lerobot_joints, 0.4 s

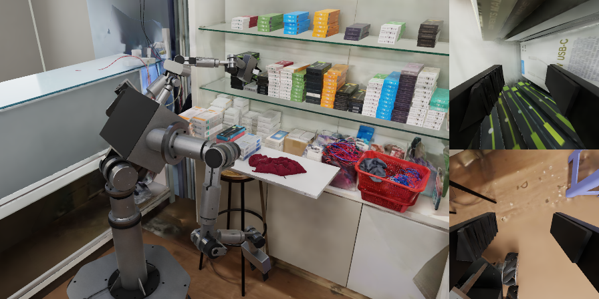R joints 119 -89 -60 -79 12 52 -10, 491 -394 -365, 26 3 -97, 2 -100 -2, 72. L joints -79 65 60 -49 -89 49 23, 1055 312 337, 83 22 -51, -50 -12 -86, 55. Base. Camera -417 -1339 928, 53 72 -44, 80 -60 0
{"right_j1.pos": 118.8, "right_j2.pos": -89.3, "right_j3.pos": -59.7, "right_j4.pos": -78.9, "right_j5.pos": 11.9, "right_j6.pos": 52.3, "right_j7.pos": -9.9, "right_grip.pos": 99, "left_j1.pos": -78.8, "left_j2.pos": 65.4, "left_j3.pos": 60.2, "left_j4.pos": -48.8, "left_j5.pos": -89.0, "left_j6.pos": 48.8, "left_j7.pos": 23.4, "left_grip.pos": 77, "forward.pos": 0.0, "left.pos": 0.0, "turn_left.pos": 0.0}

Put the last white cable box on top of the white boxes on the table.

{"right_j1.pos": 118.8, "right_j2.pos": -89.3, "right_j3.pos": -59.7, "right_j4.pos": -78.9, "right_j5.pos": 11.9, "right_j6.pos": 52.3, "right_j7.pos": -9.9, "right_grip.pos": 99, "left_j1.pos": -78.6, "left_j2.pos": 64.6, "left_j3.pos": 61.4, "left_j4.pos": -51.9, "left_j5.pos": -86.5, "left_j6.pos": 47.4, "left_j7.pos": 19.5, "left_grip.pos": 75, "forward.pos": 0.0, "left.pos": 0.0, "turn_left.pos": 0.0}
